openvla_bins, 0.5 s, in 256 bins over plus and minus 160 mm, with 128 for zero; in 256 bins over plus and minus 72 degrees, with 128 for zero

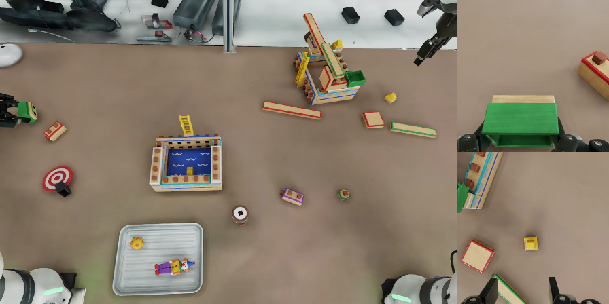R 646 -311 929, -1 46 89, 81 -52 27, 57. L -752 -145 1047, 65 6 76, 40 82 -41, 64. Camera 904, 1 -45 -89

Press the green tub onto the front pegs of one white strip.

128 128 128 128 128 128 168 183 132 75 128 112 138 69
